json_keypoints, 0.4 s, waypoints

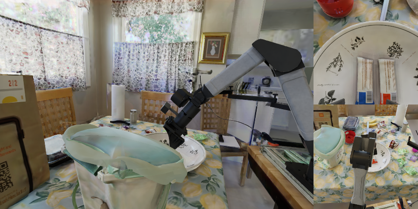R 432 -152 95, 57 2 -82, -1 -100 -3, 74. Camera 423 456 405, 14 -97 -22, -99 -16 5
{"arm": {"points": [363.2, -154.5, 193.3, 432.2, -105.2, 96.2, 431.4, -199.1, 93.4]}}

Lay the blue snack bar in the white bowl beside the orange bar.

{"arm": {"points": [345.1, -170.4, 247.0, 401.6, -122.9, 141.4, 401.6, -216.8, 140.8]}}
